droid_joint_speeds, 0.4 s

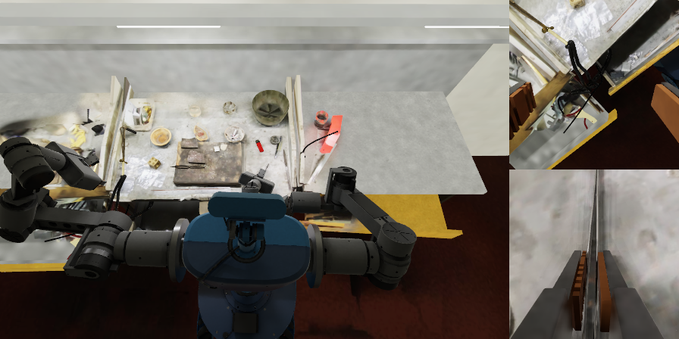R joints -33 110 -70 -156 -98 -70, 382 -38 18, 54 -13 -83, -35 -93 -8, 7. L joints -69 6 -116 -126 131 -5, 222 486 342, 29 -2 -96, -64 -74 -18, 68. Camera -165 -13 1140, 47 0 -88, 4 -100 2

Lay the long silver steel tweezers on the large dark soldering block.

[0.08, 0.00, -0.03, 0.08, -0.03, 0.02, 1.00, 0.00, 0.00, 0.00, 0.00, 0.00, 0.00, 0.00]
